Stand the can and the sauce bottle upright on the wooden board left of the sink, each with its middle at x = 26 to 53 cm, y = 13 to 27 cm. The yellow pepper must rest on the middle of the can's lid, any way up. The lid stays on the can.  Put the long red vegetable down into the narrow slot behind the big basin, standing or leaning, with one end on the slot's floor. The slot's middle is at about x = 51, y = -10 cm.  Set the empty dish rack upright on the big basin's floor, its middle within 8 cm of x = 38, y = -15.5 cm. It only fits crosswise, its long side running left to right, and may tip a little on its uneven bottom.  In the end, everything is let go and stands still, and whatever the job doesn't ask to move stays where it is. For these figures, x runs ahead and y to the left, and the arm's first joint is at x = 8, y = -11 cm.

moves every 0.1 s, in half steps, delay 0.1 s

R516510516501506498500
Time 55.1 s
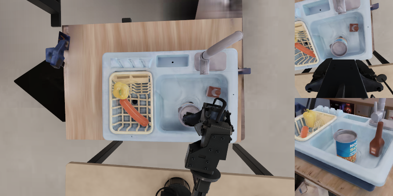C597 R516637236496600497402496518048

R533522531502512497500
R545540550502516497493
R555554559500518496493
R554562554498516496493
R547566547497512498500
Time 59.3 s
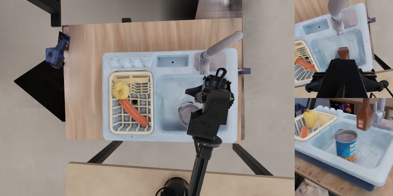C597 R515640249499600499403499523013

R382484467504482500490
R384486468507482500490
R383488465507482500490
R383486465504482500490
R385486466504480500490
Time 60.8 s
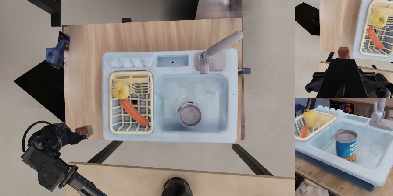C597 R431645224497600501401497484013

R473598483
R489596491
R497570493
R499548497
R497532498
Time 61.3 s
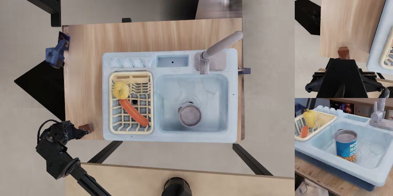C597 R428665223499600500402499483013

R498526499
R497512498
R497500498
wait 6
R497500501500500500519
R498500499500500500519
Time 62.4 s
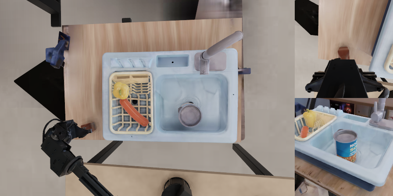C597 R428669223498600500401498483015

R498500499500500500514
hold
hold
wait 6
R500470500
R499442497502498501500
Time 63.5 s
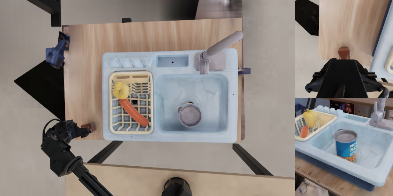C597 R428669222499600500401499483031

R516420505
R532410512502500504500
R569438518502504504500
R598468519503508507500
R615486518502510504500
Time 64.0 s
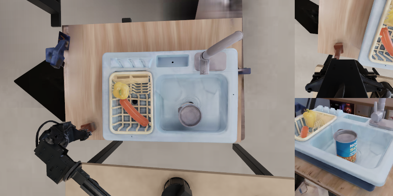C597 R438657224501600498402500482031

R617488519502510504500
R614486520504508505500
R614488520504510505500
R614490517505510503500
R615490515503510502500
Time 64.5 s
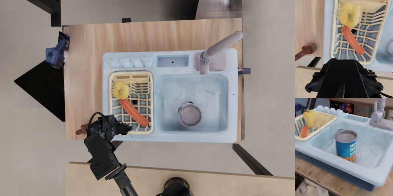C597 R463656228500600498401500486031

R615492515503510502500
R616494516503512502500
R616494514503512502500
R616494514503512502500
R616496516503512502500
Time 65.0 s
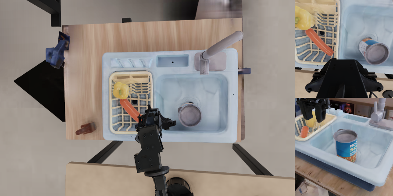C597 R491656232500600499401500490031

R616498521503512502500
R604506518503512502500
R591514515503510502500
R559528507499506502500
R532534501499506502500
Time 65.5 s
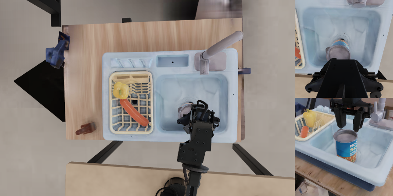C597 R515657235500600500400500495031

R513522498
R505510496
hold
hold
hold
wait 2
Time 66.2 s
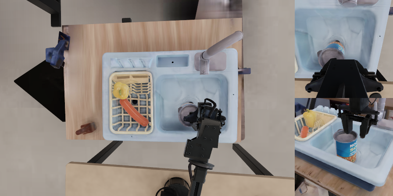C597 R518660235500600500400500497031

hold
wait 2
R494514499
R488528500
R491528499
R496524500
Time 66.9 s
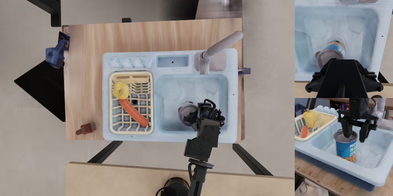C597 R518664235500600501400500497031

R495514501498502499469
R495508501497502501469
R495502501500500500484
R497502501500500500492
R497502501500500500492
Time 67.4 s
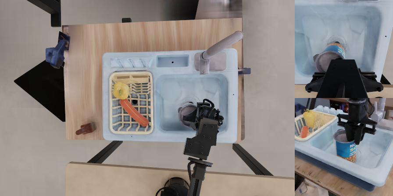C597 R518666235500600501400500498009

R497502501498500499492
hold
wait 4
R500470500
R500442500503498499492
R491414499
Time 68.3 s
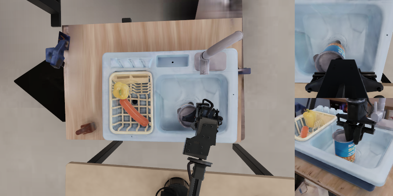C597 R517665235499600499400499498009

R488396500
R458406496505500499492
R430416488507500497492
R405450483
R393476480504494498492
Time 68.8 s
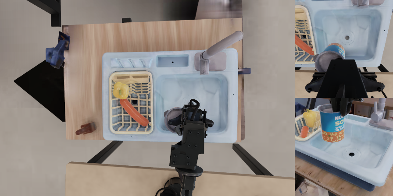C597 R506647234499600497400499500009

R389488480501494498492
R390490485503494499492
R389490491503494499493
R390492497501494498493
R390492513503494499493
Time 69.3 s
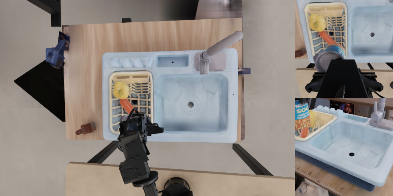C597 R478644231498600500400498500008

R393498527
R395500535
R397502536
R399516535
R402532535
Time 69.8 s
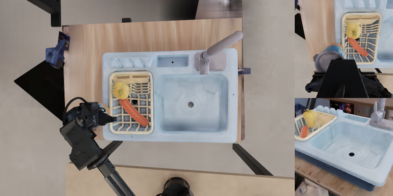C597 R451644237497600501400497499008

R420564529
R436590525
R465598516
R489596507
R503570502
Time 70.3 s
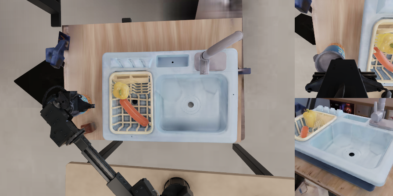C597 R433665243498600500400498497008

R507546504
R506528506
R506520506
R506510506
R506500506
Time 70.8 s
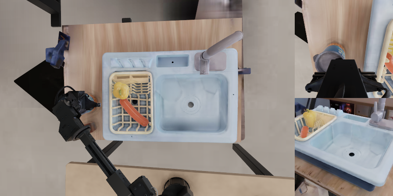C597 R433673243498600500400498497008

R507500504
R507500504
R507500504
R509500505
R504500505
R502500504
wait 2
R502500501500500500514
R502500501500500500514
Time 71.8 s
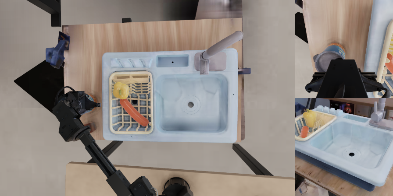C597 R433673243498600500400498497010

R500498500500500500511
hold
hold
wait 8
R500468500
R500434500503500502500
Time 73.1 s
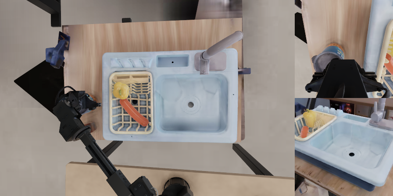C597 R434673243499600500400499497021

R510406506503496502500
R522390511503492502500
R558422523504476505500
R594462533504464505500
R609484535502468504506
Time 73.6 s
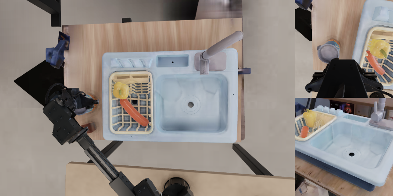C597 R443657246500600499403500477021

R607496532501470503506
R577496523503478502505
R552496515503488502500
R526494507503494502500
R508492502
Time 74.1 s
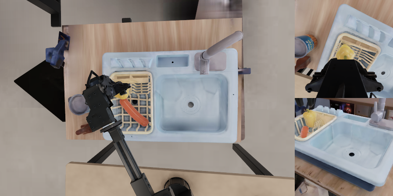C597 R461658252500600499409500459028

R502494501
R502494501
R500494500
R503494499
R500496500
R500496500
hold
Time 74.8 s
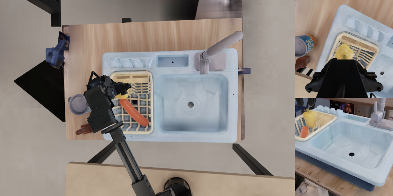C597 R461657252500600500409500459028

hold
R505514499
R507530497
R504534498497500501500
R501534498496500500500
R498520499498500499472
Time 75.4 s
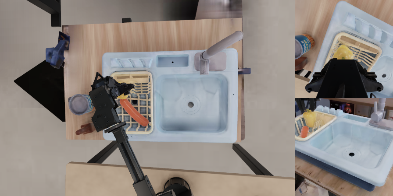C597 R462662251499600500409499459028

R498510499497500498472
R499504502498500499486
R500504500498500499495
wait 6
R500470500
R499444497502500501496
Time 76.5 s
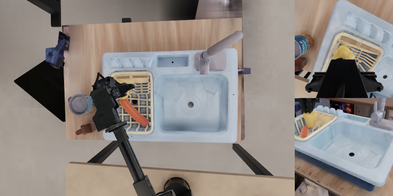C597 R462662251499600499409499459005

R481430496
R463430492498502499496
R429460483
R400494472501498498496
R388514465498494496496
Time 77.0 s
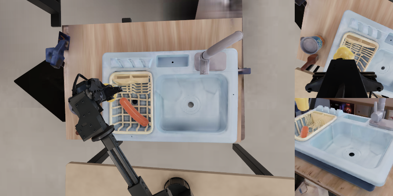C597 R454647249498600501407499462005

R385512466498494496496
R393514468
R399524470
R436538478501498498496
R468548488
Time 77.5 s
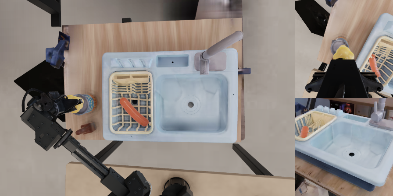C597 R428650242498600500408498460005

R489536496
R500528500
R502516501
R502506501
hold
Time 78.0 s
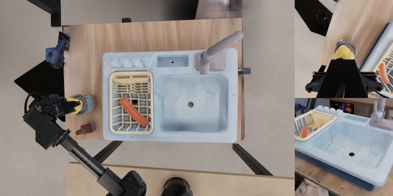C597 R425658240499600499409499459005

hold
R500502500502500501523
R500500500502500501523
R502498501500500500515
hold
hold
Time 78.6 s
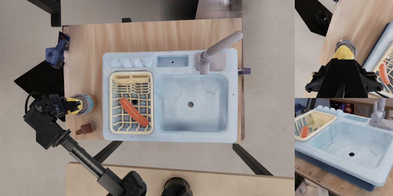C597 R425659240499600500409499459026

hold
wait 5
R499484497
R501464498498500496500
R533456496491490495500
R566460495489482496500
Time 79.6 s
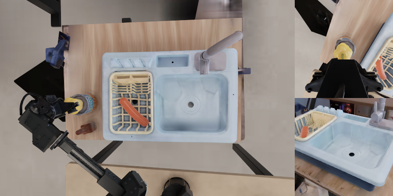C597 R426653240499600499409499458026

R594482491484480495508
R607490492485480498508
R609494489483480501508
R604500486482480503505
R597524486482482503506
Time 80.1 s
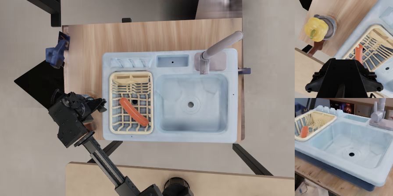C597 R452653238509598482422496437036

R589546488482484506500
R559564491485492505500
R535574496491498504500
R516558496493498503500
R505542496
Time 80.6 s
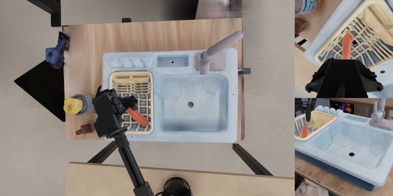C597 R466666237510596474428489431040

R501520498
R499508497
R499504497
hold
R497516498
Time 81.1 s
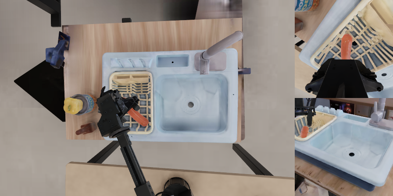C597 R466669236509596474429488431040

R497530498
R499534497
R498538496
R498536496
R497532498
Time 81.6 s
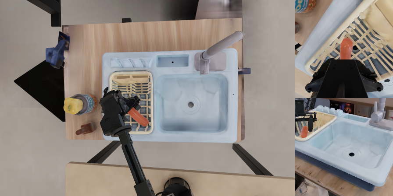C597 R466675236508597475429488431040

R497520498497498501470
R498512496497498501470
R499506497499500502483
R499506497499500502488
R497506498497500501488
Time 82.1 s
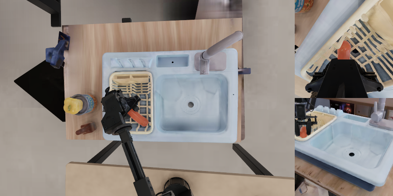C597 R466678236508596475429488431022

R498506496497500501488
R497504498
R498504499
R500504500
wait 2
R501474503502500501490
R502444504
R505412510506504501490
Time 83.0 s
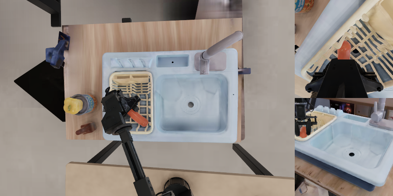C597 R466677236508596473429487431022

R509390520515510502490
R517400529535518507490
R527416537553524513490
R533432538558526516490
R539442540558528516490
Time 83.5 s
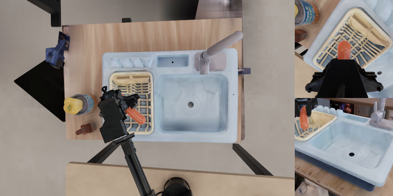C597 R468660242498600493422494437022

R542456539555528517490
R544460543555528517490
R546466544555528517490
R547474547552528518490
R547478547552528518490
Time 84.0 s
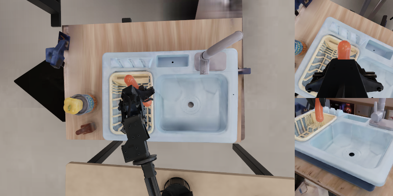C597 R475654253485590541410505457022

R548478548552528518490
R548484548551526517490
R550490549551524517490
R551490547552524515490
R553490548551522512490
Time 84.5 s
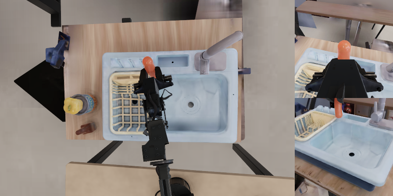C597 R486652266486557581402504480022

R539490540542516511490
R529500529528510512490
R514500515515504507490
R509498505
R504492500
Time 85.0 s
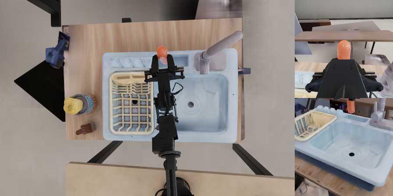C597 R492652274490531595400498490022

R502490501
R503490502
R503490502
R502492501
R502494501
R500494500
R500496500
hold
R493514496503498499490
R488528493505496499490
R486542492
R489550496499498502490
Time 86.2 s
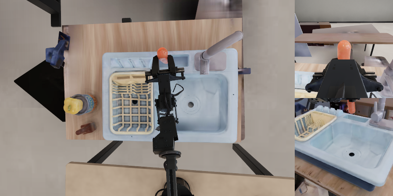C597 R493653273490527596400499490022

R490552497
R488550497
R489542498
R489536498495496501490
R492522498
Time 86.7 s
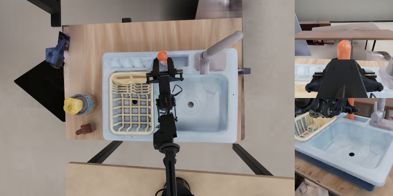C597 R492662273490527596400498490022

R492512498
R495506497
R495506497
R495506497
R494506499
R496504500
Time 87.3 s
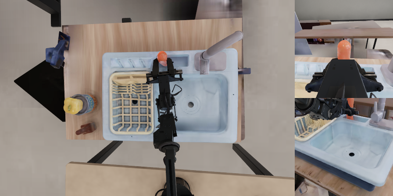C597 R492664273489528595401497490022

R497504498
R497504498
hold
hold
hold
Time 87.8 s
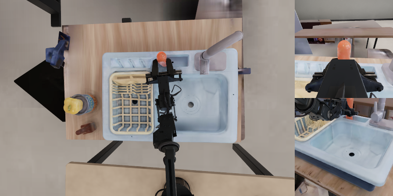C597 R491664273489528595401497489022

R502498501502502501517
R502500501500500500517
R500502500500500500512
hold
hold
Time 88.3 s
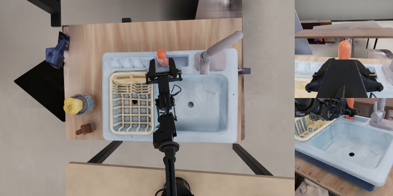C597 R491664273489528595401497489038

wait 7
R503488479
R505480456
R496478441485498502500
R487462436476498504500
R471464455463494503500
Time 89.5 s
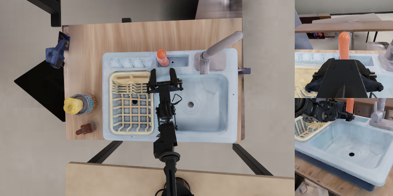C597 R491665264489538592401496490038

R459466475453492504500
R455474489448494501500
R455482489445498502500
R458490489442496495500
R458490489441498493500
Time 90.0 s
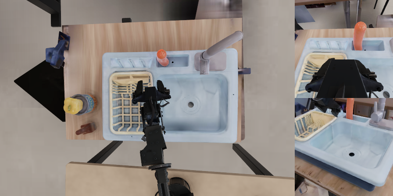C597 R482661257485577562401488491038

R458498489441500490500
R458500489440500487500
R458514489442502484500
R460528490444502480500
R474542493463500485500
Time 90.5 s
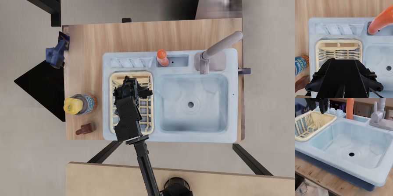C597 R471661253493599513400494497038

R488548500485500491500
R498526499494502494500
R502506501
R503498502
R505498503
